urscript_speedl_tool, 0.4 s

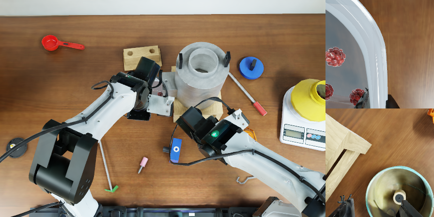R 151 793 219, 24 88 41, 61 20 -77, 26. L -74 825 303, 3 99 16, -7 16 -99, 13. Camera 898, -1 94 35, 100 1 0

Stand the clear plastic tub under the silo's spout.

speedl(in_tool([0.000, 0.000, 0.000, -0.01, 0.00, -0.01]), a=5) # right
rq_move(184) # right
speedl(in_tool([0.001, -0.002, 0.001, 0.00, 0.00, 0.00]), a=5) # left
rq_move(255) # left
